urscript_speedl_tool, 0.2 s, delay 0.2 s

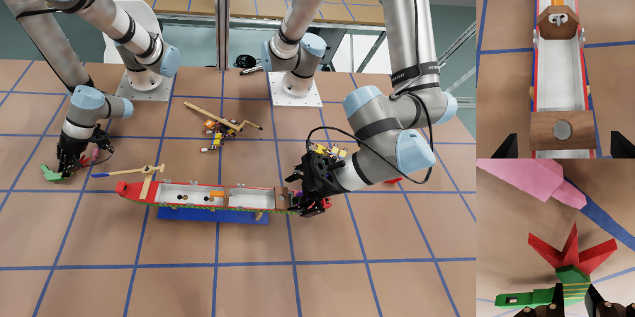R -573 673 309, -49 71 -51, 71 0 -70, 23. L 182 553 199, -50 86 2, 4 0 100, 85. Camera 706, 6 86 50, 100 -6 0

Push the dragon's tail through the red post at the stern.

speedl(in_tool([0.002, 0.000, 0.002, 0.00, 0.00, 0.00]), a=5) # right
rq_move(255) # right
speedl(in_tool([0.000, 0.000, 0.000, 0.00, 0.00, 0.00]), a=5) # left
rq_move(9) # left
